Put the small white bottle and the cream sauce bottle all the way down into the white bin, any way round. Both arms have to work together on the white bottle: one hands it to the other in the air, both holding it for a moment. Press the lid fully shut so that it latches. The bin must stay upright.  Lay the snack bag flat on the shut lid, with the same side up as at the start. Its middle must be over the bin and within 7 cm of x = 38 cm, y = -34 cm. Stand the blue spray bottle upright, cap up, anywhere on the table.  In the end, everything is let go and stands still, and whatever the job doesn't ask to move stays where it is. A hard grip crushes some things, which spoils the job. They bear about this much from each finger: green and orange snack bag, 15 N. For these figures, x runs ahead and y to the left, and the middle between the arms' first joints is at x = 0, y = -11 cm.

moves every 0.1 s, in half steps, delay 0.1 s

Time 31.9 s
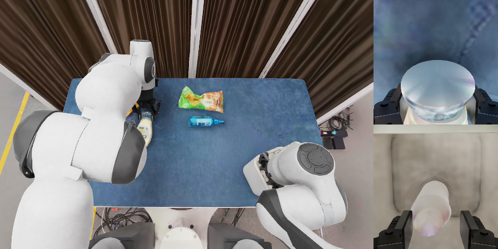C568 R577688273508600504536501407040e574550182 L461712338495584446600500491046e459592273

R502496501
R502496501 L499500502
R502496501 L499500502
R502496501 L498500499
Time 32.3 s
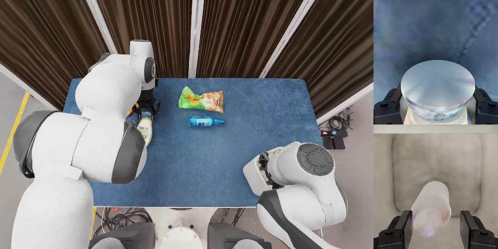C568 R577688273508600504536501407040e575550182 L461712338495584446600500491046e459592273

R502496501 L498500499
L498500499
L498500499
R503484499 L498500499
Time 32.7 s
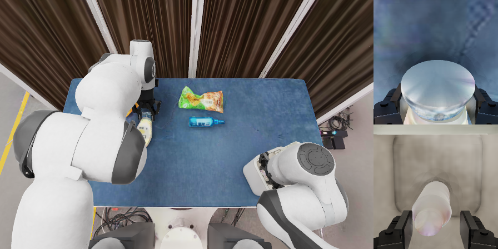C568 R577687273508600504536501407040e575550181 L461712338495584446600500491046e459592273

R501468498 L498500499
R500440500 L498482499
R496414502 L498464499
R494396501 L515428493504502498490
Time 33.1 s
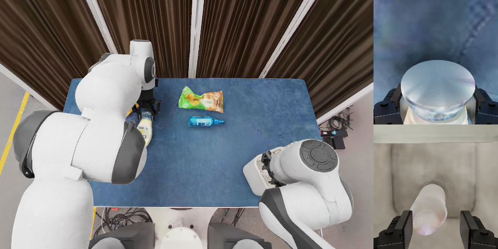C568 R578683273510599502535499406040e576552176 L461712339495584446600500491046e459592272

R492386502501498506500 L530396482506506495490
R517376504503496507500 L570380456515514486490
R539372507503496507500 L603376428521522476490
R567370512503496507500 L627382408528526471490
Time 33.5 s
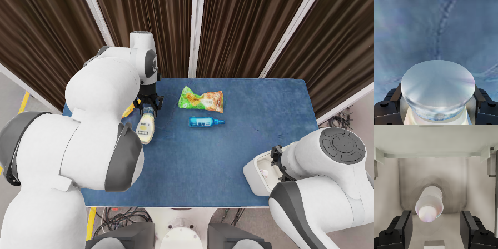C568 R581666274511599503534499406040e579559162 L467701339497587451599496486046e459584267

R585370515500496507500 L638390396532528468490
R608392519500496507500 L637394390531526466490
R624412525499496509500 L632398390532526464490
R638466529497496508500 L628400392533526462490
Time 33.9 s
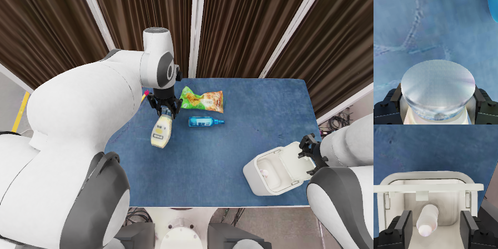C568 R595647277511599505534501406040e580563156 L489685330504594466594485469046e459566250

R646512531497496505500 L626400395533526462490
R643558533494496501500 L625400399533524462490
R638584537494494498500 L626400402533524462490
R607580535495494497500 L626402405533526462490
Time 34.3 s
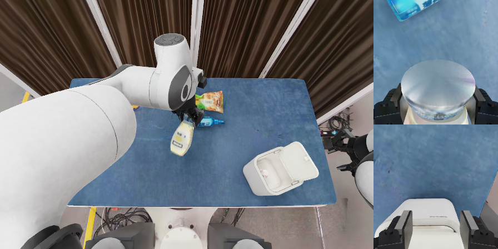C568 R615646279506600505533503406040e581560161 L511671317517597481584476452046e454555233

R580564531496494495500 L627404408533526462490
R548538529497494493500 L626404409533526462490
R529518525499494494500 L626404412532526464490
R517508521501494496500 L627406415533526462490
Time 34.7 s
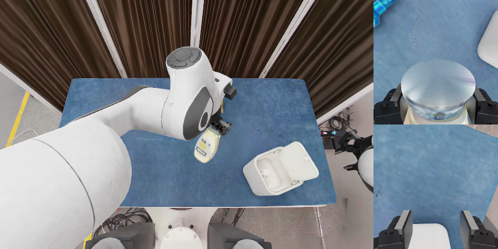C568 R626655281506600502533500406040e582555172 L533656305533594495571472435046e449550220

R512504518502494497500 L627408418535526463490
R509504516504494498500 L632418418538530458490
R508504513504494498500 L636426416542534456490
R508504510 L626448424543534455490
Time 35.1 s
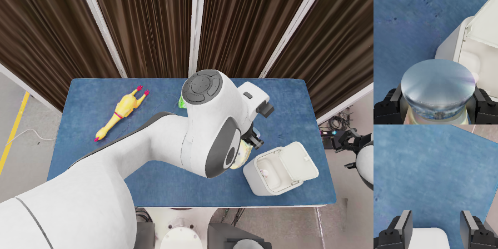C568 R627655282508600502534499406040e582554175 L555642293551586505553473419046e447548212

R505504506 L614466430542534456490
R503504502 L594486446539530461490
L562500470529520476490
L561504482528516478490
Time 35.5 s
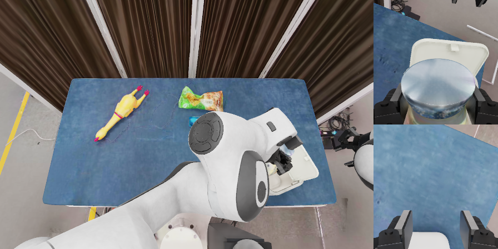C568 R628656283509600503536500407040e581553176 L572637281571570510531481407046e449548210

L551498496520510482490
L565500494522514479490
R496498499 L578504486524516475490
R494498501 L573526492521512480490
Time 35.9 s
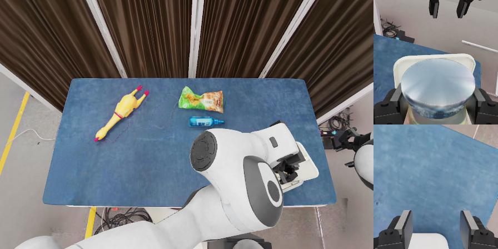C568 R628656283509600503536500407040e581553176 L578638277578561511521490403046e453549211

R494498501 L564546498514508487490
R497498501 L548558509507504493490
L537560513
L530554513
